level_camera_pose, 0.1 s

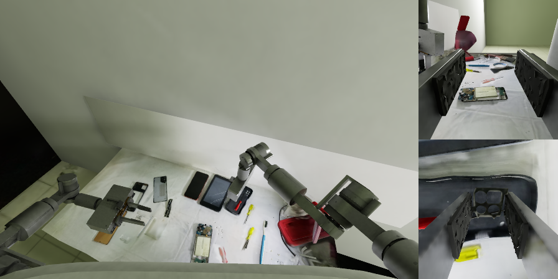R 154 858 536, 5 98 20, 56 -19 81, 29. L -231 706 337, 97 1 -24, -24 1 -97, 44. Base. Camera 904, 1 69 73, 100 -1 0
R539715384505598520556481581029 L442677334597501476476501403044 B500500500

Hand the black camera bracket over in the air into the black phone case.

R539716384505598520556480581000
